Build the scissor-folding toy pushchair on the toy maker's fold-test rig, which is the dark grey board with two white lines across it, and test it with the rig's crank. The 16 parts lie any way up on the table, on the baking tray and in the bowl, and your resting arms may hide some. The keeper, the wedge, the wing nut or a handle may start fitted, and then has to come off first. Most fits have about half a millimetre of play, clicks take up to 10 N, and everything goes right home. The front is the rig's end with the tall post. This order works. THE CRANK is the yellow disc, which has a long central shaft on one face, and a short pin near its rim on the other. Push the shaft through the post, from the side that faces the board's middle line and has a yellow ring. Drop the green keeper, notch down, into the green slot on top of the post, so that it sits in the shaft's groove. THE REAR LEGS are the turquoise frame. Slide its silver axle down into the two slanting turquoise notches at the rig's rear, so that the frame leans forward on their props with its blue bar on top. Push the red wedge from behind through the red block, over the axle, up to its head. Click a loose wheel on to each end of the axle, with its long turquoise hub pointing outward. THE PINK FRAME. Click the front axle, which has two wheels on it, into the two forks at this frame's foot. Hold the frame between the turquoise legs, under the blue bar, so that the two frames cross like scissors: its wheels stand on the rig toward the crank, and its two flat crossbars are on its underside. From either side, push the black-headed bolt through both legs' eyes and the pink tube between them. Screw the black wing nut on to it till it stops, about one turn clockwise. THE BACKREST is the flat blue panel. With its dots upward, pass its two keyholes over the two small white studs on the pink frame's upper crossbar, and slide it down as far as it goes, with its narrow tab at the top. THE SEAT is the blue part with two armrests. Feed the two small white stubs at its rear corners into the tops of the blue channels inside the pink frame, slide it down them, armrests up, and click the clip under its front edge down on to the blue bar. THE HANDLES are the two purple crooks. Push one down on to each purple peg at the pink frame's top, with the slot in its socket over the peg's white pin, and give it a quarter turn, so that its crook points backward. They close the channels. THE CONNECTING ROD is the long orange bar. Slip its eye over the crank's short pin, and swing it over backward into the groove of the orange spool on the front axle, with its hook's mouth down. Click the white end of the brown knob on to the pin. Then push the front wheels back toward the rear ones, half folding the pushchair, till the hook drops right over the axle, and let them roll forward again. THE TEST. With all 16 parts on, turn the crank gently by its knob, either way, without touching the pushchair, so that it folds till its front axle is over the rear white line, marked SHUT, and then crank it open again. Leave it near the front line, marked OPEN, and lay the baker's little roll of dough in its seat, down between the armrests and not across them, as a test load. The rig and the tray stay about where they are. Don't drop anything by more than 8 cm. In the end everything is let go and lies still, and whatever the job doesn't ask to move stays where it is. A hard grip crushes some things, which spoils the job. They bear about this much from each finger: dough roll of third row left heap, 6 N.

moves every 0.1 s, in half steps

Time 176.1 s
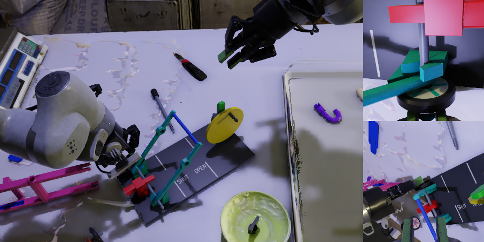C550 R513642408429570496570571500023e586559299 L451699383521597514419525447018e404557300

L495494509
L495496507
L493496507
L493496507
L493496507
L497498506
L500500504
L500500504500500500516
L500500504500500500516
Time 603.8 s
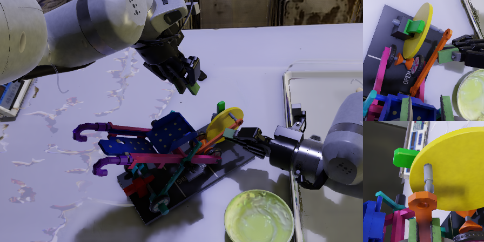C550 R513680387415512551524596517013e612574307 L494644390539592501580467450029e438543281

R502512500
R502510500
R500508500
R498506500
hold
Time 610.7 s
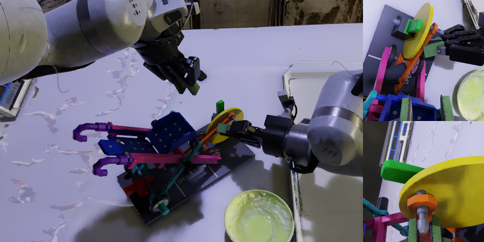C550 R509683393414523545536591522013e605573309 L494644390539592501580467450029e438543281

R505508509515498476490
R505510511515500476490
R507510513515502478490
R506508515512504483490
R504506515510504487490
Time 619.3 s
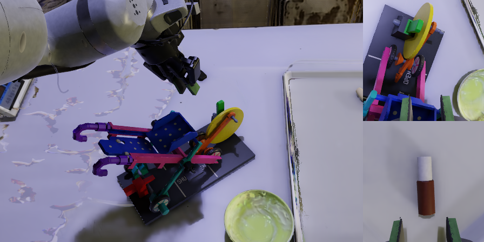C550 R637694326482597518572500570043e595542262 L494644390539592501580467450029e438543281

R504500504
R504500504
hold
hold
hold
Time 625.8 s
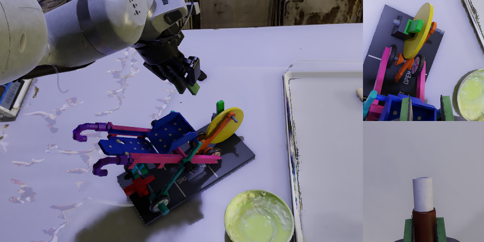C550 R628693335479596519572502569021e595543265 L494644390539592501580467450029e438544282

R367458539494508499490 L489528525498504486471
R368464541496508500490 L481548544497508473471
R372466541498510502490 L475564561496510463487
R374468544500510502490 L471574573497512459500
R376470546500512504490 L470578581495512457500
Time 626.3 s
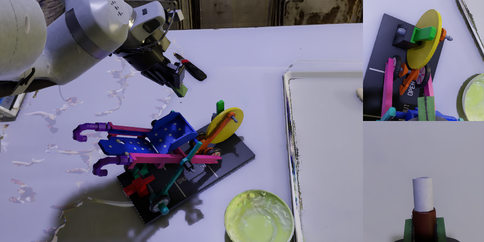C550 R604687344479597515574505567021e581541261 L489654397552585498571455447001e437548292

R373472550500512504490 L474576584495510455500
R373472553499512506490 L478572584497510455500
R370472561501512506490 L481560578499510460500
R369472565501512508490 L486550571498508464500
R367476567501512508490 L496526550499504474500
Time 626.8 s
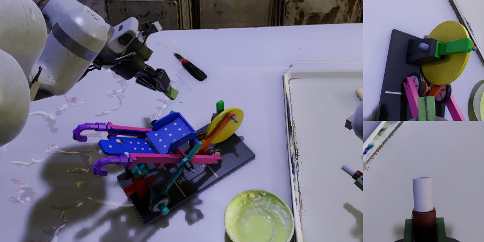C550 R584683351479597514577507564021e575541259 L483667408568573491557440444001e432558310

R367482569501510508490 L504508535502502482500
R367488569499510508490 L510492519503500488500
R365496573499510508490 L511484509503500490500
R362502578499510510490 L509482505503498490500
R357506582500510514490 L508486503503498492500
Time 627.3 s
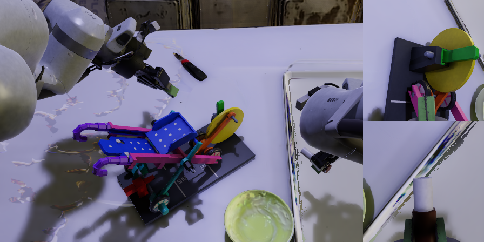C550 R561679361482597513580506559021e575542263 L484669412572569490553436444001e430563315

R351510583500510518490 L504490500503498494500
R347510585502510520490 L500494500
R349512583500510520490 L498498498
R351514581500510520490 L498500496
R380514575498508518490 L498502496
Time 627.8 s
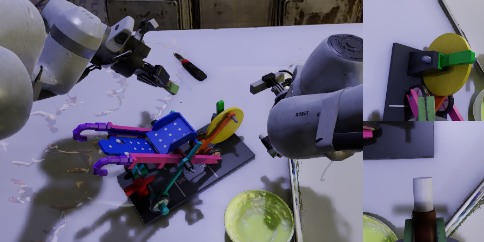C550 R538679372480597514583509555021e585546277 L484667413574567491552436443001e430563315

R405514571500506516490 L501502494
R439512553500504514490 L501502494
R461512538499502510490 L501502494
R473510525499502508490 L498500496
R476508517499502508490
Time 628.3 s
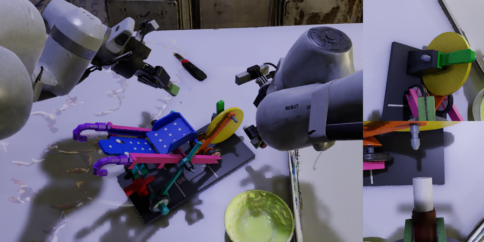C550 R531680379477596514583512555021e587549285 L484668412574567491551435444001e430563315

R474508513499502508490
R475508511499502508490
R477508511499502508490
R483506510499502506490
R489504509
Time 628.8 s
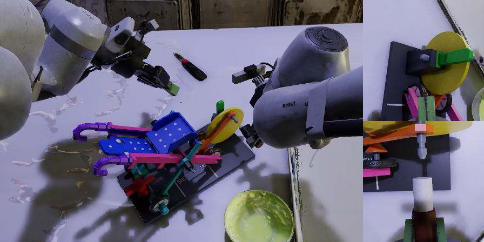C550 R529680380475596513583515554021e587550287 L484667412574567491552436443001e430562314

R495502505 L498504502
L500504502
hold
R504496498
R504496496
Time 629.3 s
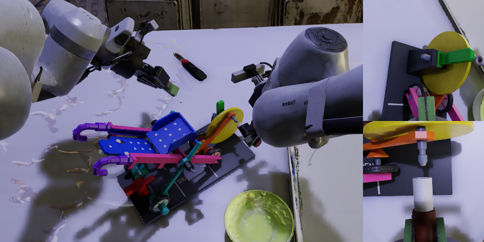C550 R528681381473595514583515553021e588551288 L484667412574567491552436443001e430562314

R504498496
R504498496
R504498496
R504498496
R504498496
R504498496
R504498496
R504498496
R504498496
R502498496
R503500494
R503500494
R500502496
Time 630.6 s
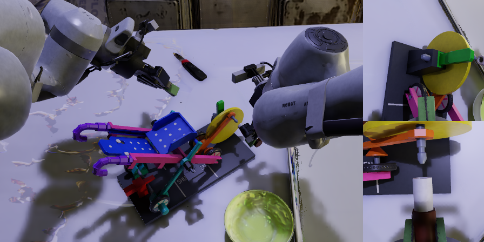C550 R528680380474596514583515554021e587551287 L484667412574567492552436443001e430562314

hold
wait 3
R497500506
R493502511
R490502515
R487504521
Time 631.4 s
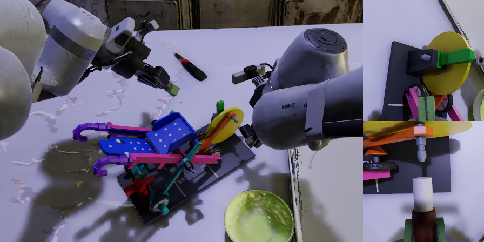C550 R528681380475596514583514553021e587551287 L484667412574567492552436443001e430562314

R487502521
R490502519
R490502517
R492502515
R492502515
R492502515
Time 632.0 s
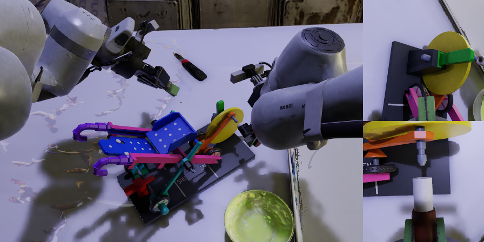C550 R528680381475596515584513553021e587551288 L484668412573567492552436443001e430562314

R492504515
R493506511
R493508505
R496508502
R498504500
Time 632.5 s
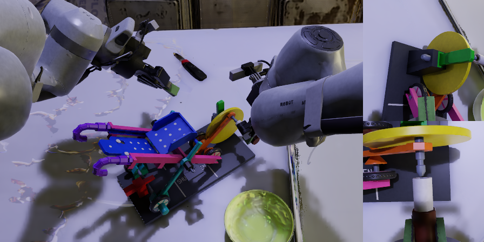C550 R527681383474595515583515553021e588552289 L484668412573567492552436443001e430562314

hold
R500496496
R502496496
R502496496
R502496496
R502496496
R502496496
R502496496
R502496496
R502496496
R502496496
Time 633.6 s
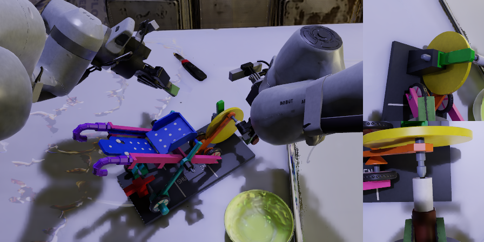C550 R527681383474595514583515553021e588552290 L484668412573567491552436443001e430562314

R502498496
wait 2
R500502496
R500502496
R500502496 L508526499500512504500
L519552496499526510500
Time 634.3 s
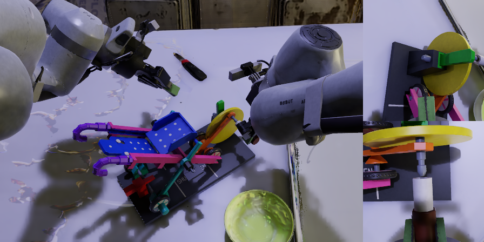C550 R527681383474596514583515554021e588552290 L485668412573567491551436442001e430563315

L527578493500538514500
L529596489498546520500
L519574494498536516500
L515574496498536516500
L511574493500540518500
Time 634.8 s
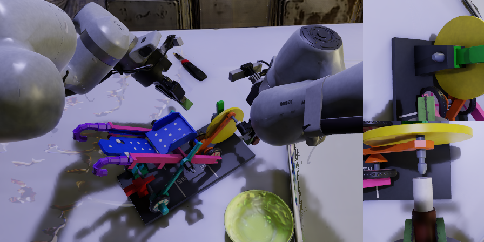C550 R527681382474596514583515554021e587552289 L491683411565573477543441432001e434573324

L501554492498534516500
L507560493498534516500
L509566491500536518500
R498500504 L510564487500530516500
R495500507 L510558485498522514500
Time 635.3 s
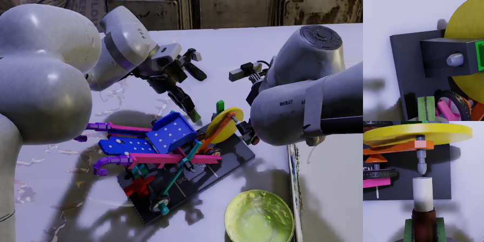C550 R527681382474596514583515554021e587552289 L495694409555577467535444425001e439582329

R495500509 L508548485499516510500
R492500513 L502538484499510508500
R490500515 L498532486499508506500
R488500519 L498532486501506506500
R490500519 L495522491501506506500
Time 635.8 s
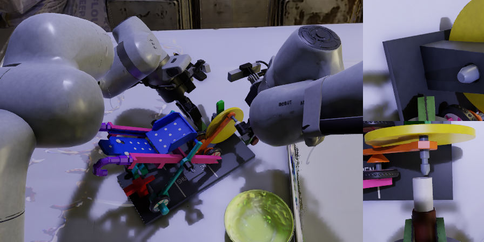C550 R526681382474596514583515554021e587552289 L500702406552577464532443424001e441586332

R491500523 L493514493503504506500
R491500525 L491506495501504506500
R493502525 L488508497501504508500
R493504523 L485514494501504508500
R496504520 L485514494501504508500
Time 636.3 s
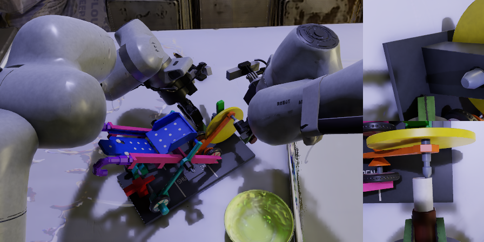C550 R526680383474596514583514554021e587552290 L500704406552577464532443424001e442587332

R494504519 L485518494501504508500
R494504519 L483520492501504508500
R494504519 L483520492501504510500
R494504519 L481526492501506510500
R492504517 L481532490501506510500
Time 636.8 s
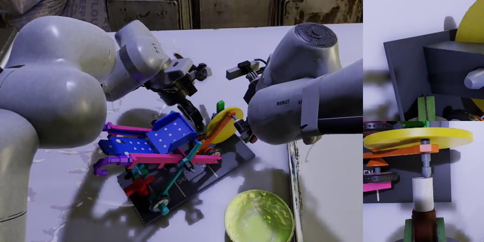C550 R526681383475596514583513554021e587552290 L500704406552577464532443425000e442588332

R492504517 L479534489501506510500
R490502517 L479534489501506510500
R488500513 L479534489501506510500
R494504501 L479534489501506510500
R501504494 L479534489501506510500
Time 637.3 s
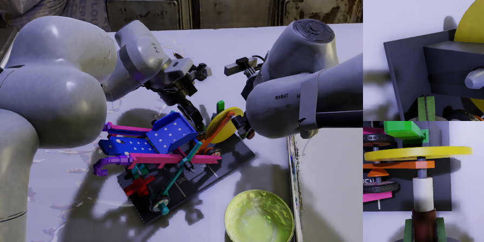C550 R524681386474595514583515553021e587554292 L500704406552577464532443425000e442588332

R505504493 L479534489501506510500
R505502491 L479534489501506510500
R505502491 L479534489501506510500
R505502491 L479534489501506510500
R505502491 L479534489501506510500
R505502491 L479534489501506510500
R505502491 L479534489501506510500
R505502491 L479534489501506510500
R505502491 L479534489501506510500
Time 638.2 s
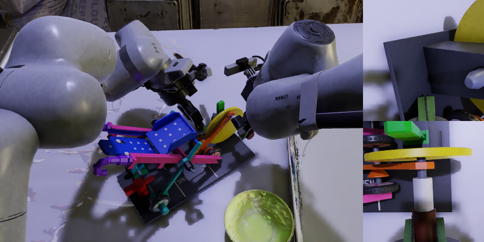C550 R524681386473595515583515554021e587554292 L500704406552577464532443425000e442588332

R505502491 L479534489501506510500
R502500496 L479534489501506510500
R500500500 L479534489501506510500
R495500505 L479534489501506510500
R493498509 L479534489501506510500
R488498515 L479534489501506510500
R486498518500500502490 L479534489501506510500
R481492528502500504490 L479534489501506510500
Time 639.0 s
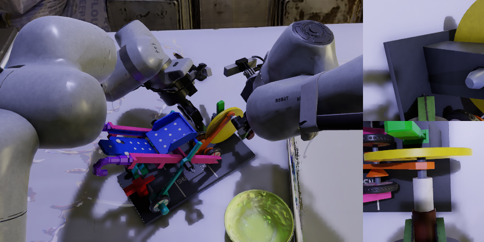C550 R524681386474595515583514554021e587554292 L500704406552577464532443425000e442588332

R474488535504502504490 L479534489501506510500
R469484543505502507490 L479534489501506510500
R466482548507502509490 L479534489501506510500
R466480552507502509490 L479534489501506510500
R461476558509502511490 L479534489501506510500
R461476558509502511490 L479534489501506510500
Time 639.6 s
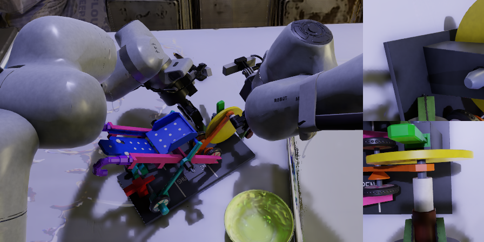C550 R523681387474595516583514554021e587554293 L500704406552577464532443425000e442588332

R463478556509502509490 L479534489501506510500
R463478554507502509490 L479534489501506510500
R468478553507502509490 L479534489501506510500
R477482540503500506490 L479534489501506510500
R482486532502500504490 L479534489501506510500
R487490525 L479534489501506510500
R492494519500500502490 L479534489501506510500
R494496515 L479534489501506510500
R497498510498500500490 L479534489501506510500
R501502506496500500490 L479534489501506510500
R504504500 L479534489501506510500
R504504500494500497490 L479534489501506510500
R504502500 L479534489501506510500
R504502500 L479534489501506510500
R504502500 L479534489501506510500
L479534489501506510500
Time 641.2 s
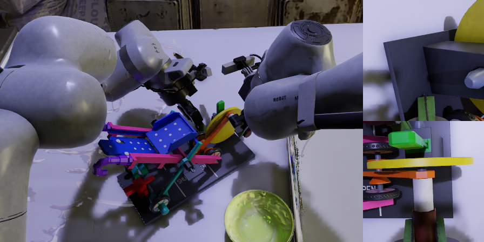C550 R523681388473595516583515554021e587555293 L500704406552577464532443425000e442588332

L479534489501506510500
L479534489501506510500
L479534489501506510500
L479534489501506510500
L479534489501506510500
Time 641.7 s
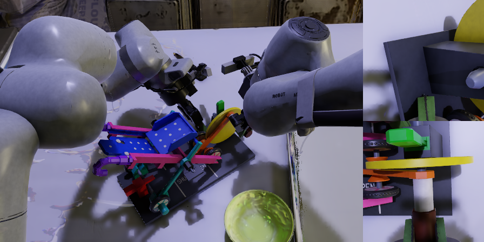C550 R523681388474596514583515553021e587555294 L500704406552577464532443425000e442588332

L479534489501506510500
L479534489501506510500
L479534489501506510500
L479534489501506510500
L479534489501506510500
L479534489501506510500
L479534489501506510500
L479534489501506510500
L479534489501506510500
L479534489501506510500
L479534489501506510500
L479534489501506510500
L479534489501506510500
L479534489501506510500
R493496505502500502490 L479534489501506510500
R491492511504500502490 L479534489501506510500
R486488516505500505490 L479534489501506510500
R484484520507500505490 L479534489501506510500
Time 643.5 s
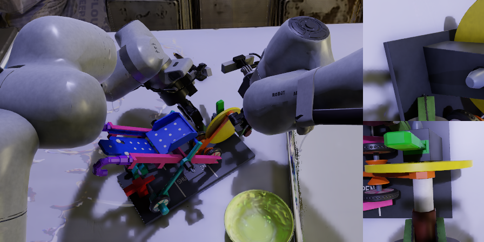C550 R523681389473595514583515553021e587555294 L500704406552577464532443424000e442588332

R481480522507500505490 L479534489501506510500
R479476526509500505490 L479534489501506510500
R476472531511500505490 L479534489501506510500
R471468537513500508490 L479534489501506510500
R471468537511500507490 L479534489501506510500
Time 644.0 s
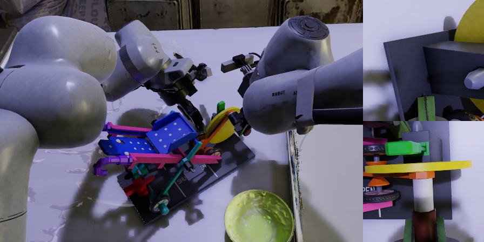C550 R523681389473595514583515553021e587555295 L500704406552577464532443424000e442587332

R471468537511500507490 L479534489501506510500
R471468537511500507490 L479534489501506510500
R471468537511500507490 L479534489501506510500
R471468537511500507490 L479534489501506510500
R471468537511500507490 L479534489501506510500
R471468537511500507490 L479534489501506510500
R471468537511500507490 L479534489501506510500
R471468537511500507490 L479534489501506510500
R471468537511500507490 L479534489501506510500
R471468537511500507490 L479534489501506510500
R471468537511500507490 L479534489501506510500
R471468537511500507490 L479534489501506510500
R471468537511500507490 L479534489501506510500
R479474528509500505490 L479534489501506510500
R484478520507500505490 L479534489501506510500
R484478520507500505490 L479534489501506510500
R488484513506500503490 L479534489501506510500
R493488507504500502490 L479534489501506510500
R496490504 L479534489501506510500
R496490504 L479534489501506510500
R500494498502500500490 L479534489501506510500
R503496494500500500490 L479534489501506510500
R505500491 L479534489501506510500
R508502487498500498490 L479534489501506510500
R508502487 L479534489501506510500
R508502487 L479534489501506510500
R508502487 L479534489501506510500
R508502487 L479534489501506510500
R508502487 L479534489501506510500
R508502487 L479534489501506510500
R508502487 L479534489501506510500
R508502487 L479534489501506510500
R508502487 L479534489501506510500
R508502487 L479534489501506510500
R508502487 L479534489501506510500
R508502487 L479534489501506510500
R508502487 L479534489501506510500
R508500487 L479534489501506510500
R505498493 L489518495499502506500
R500494498500500500490 L498500498500500500500
R500494498 L492482501500502502500
R500494498 L486462502502504504500
R500494498 L493460491501504506500
R500494498 L499462476499504506500
R500494498 L497470471499504506500
R500494498 L492478467497504508500
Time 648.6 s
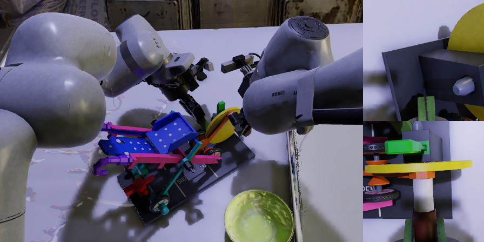C550 R523681389474595514583515553021e587555295 L502701407552578465531444423001e442586331

R500494498 L485484470497502508500
R500494498 L483486472497502508500
R500494498 L483488474497502508500
R500494498 L483488476497502508500
R502494500 L484488478497502508500
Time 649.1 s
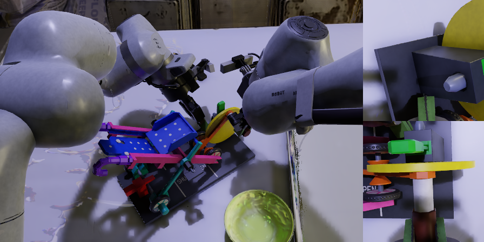C550 R522681389473595514583516554021e587555295 L501700405551578464531444423001e442585331

R504496500 L488490484
R504496500 L493494489
R504496500 L495498495
R504496500
R504496500 L500504504
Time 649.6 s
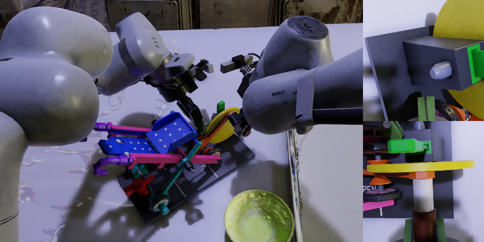C550 R522681389473595513583516554021e587555295 L500698403549579463532444424001e441582329

R502496500 L504504504
R502496500 L504504504
R502496500 L504504504
L503504506
L503504506
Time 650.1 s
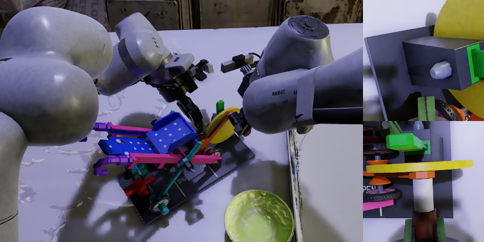C550 R523681389473595514583516553021e587555294 L500698403549579463532444424001e441582329

L503504506
L503504506
L503504506
L503504506
L503502506
L501502506
L502502504
hold
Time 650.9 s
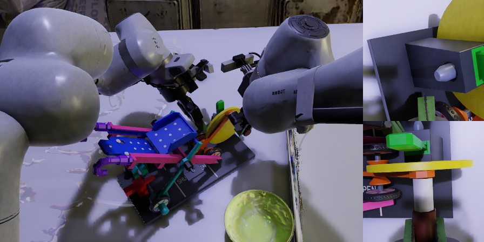C550 R523680389473595514583516553021e587555294 L500699404549579463532444424001e441583330

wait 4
R500502500 L489498491
L478498483
L467498476
L455498469
L448496464
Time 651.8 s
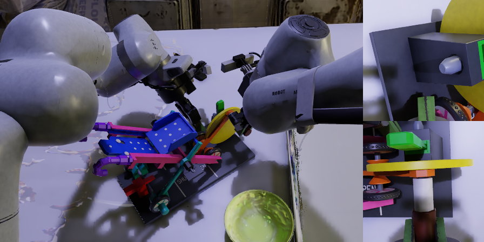C550 R523680389474595514583515553021e587555294 L498700403549579463533444424001e441583330

L444492459
L454490460
L461492459
L466490464
L470490466
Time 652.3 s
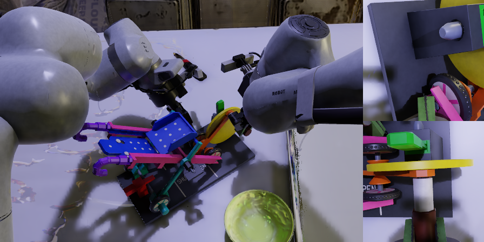C550 R523680389474595514583515553021e587555294 L493700400549579462534443425001e438580329

L470490468
L470490468
L470490468
L470490468
L470490468
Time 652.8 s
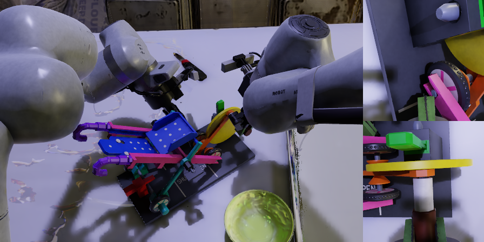C550 R523680389474595514583515553021e587555294 L490700399549579462534443425001e437579328

L470490468
L472488468
L475488471
L479488473
L483490476
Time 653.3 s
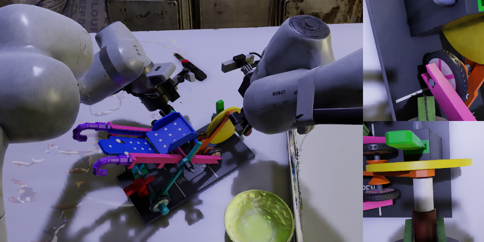C550 R523680389474595514583515553021e587555294 L488700397549579462534443425001e436577327

L484490478
L484490478
L486492478
L490494481
L498498486
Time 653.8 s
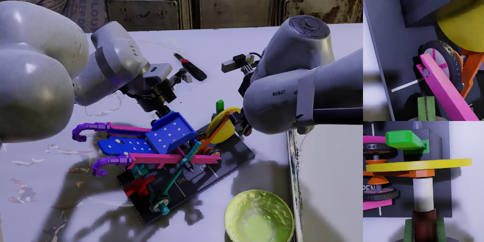C550 R523680389474595514583515553021e587555294 L486698396548580463532445423001e436574325

L503502490
L505502495
L506502499
L506502499
L504502498
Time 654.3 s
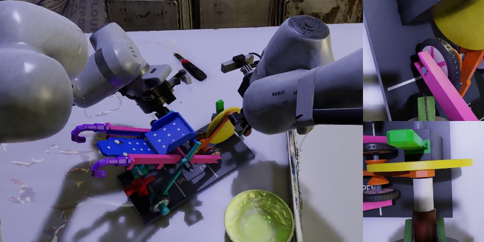C550 R523680388474595514583515553021e587555294 L486698395549579464532445423001e436574324

L504502498
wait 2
L499502508
L496504516
L493504523
L492506533
L507506545
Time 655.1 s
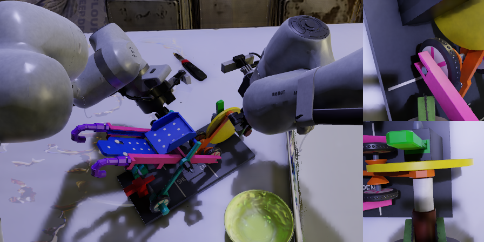C550 R523681388474595514583515553021e587555294 L486699395549579463532444424001e436574325

L523506557
L541504565
L555504567
L548506554
L548510550
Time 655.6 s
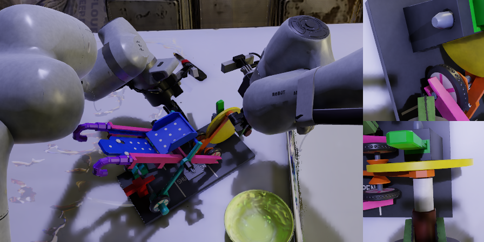C550 R523681388474595514583515553021e587555294 L491699401550578463530444423001e437579328

L543510545499496506500
L539510543499496506500
L530508538497496506500
L525510527497496506500
L522510519497496506500
